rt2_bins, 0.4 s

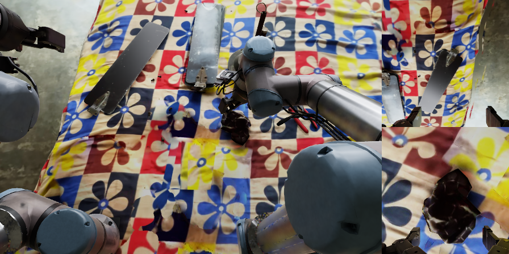R 421 -145 78, 0 0 -100, -37 93 0, 87. L 371 359 426, 50 -2 -87, 3 100 -1, 88. Camera -49 33 873, 45 -2 -89, 1 -100 2

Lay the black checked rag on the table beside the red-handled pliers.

0 128 129 95 128 128 130 0 128 128 128 128 128 128 0
